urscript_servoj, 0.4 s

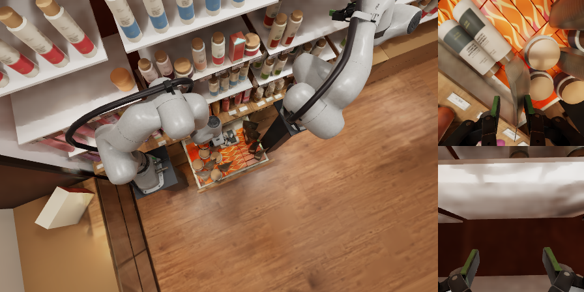R joints -55 -75 -17 -173 41 122 102, 246 -680 393, 85 0 -53, -1 100 -1, 91. L joints -87 46 1 -137 -4 183 51, 36 42 -158, 1 1 -100, -75 66 0, 39. Camera -318 148 1120, 23 -9 -97, -38 -92 -1
servoj([-0.9672, -1.3122, -0.2904, -3.0182, 0.7144, 2.1240, 1.7842]) # right
rq_move(0) # right
servoj([-1.5170, 0.8044, 0.0095, -2.3827, -0.0760, 3.1859, 0.8964]) # left
rq_move(145) # left

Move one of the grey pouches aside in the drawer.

servoj([-1.5088, 0.8016, 0.0046, -2.3855, -0.0687, 3.1848, 0.8957]) # left
rq_move(254) # left
